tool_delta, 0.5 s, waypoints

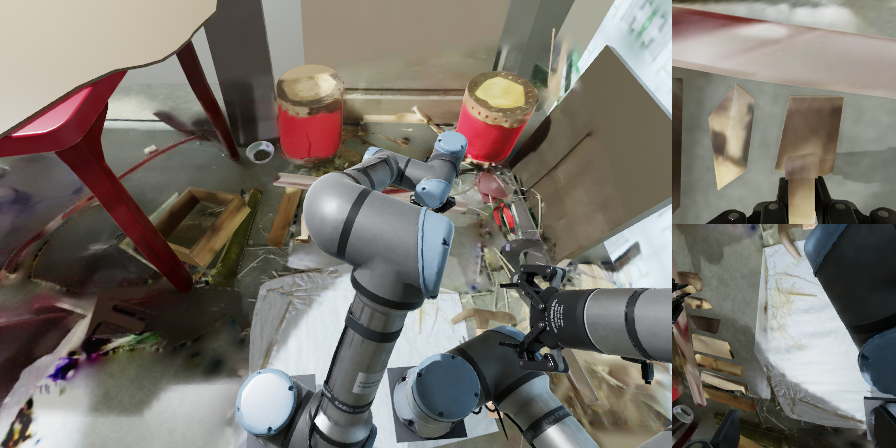R 259 573 194, -32 88 35, -14 32 -94, 88. L 269 938 641, 0 100 0, 100 0 -9, 20. Camera 1006, -2 84 55, 100 2 0

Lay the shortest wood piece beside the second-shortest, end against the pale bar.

R500500500500500500501 L529571525500500524480
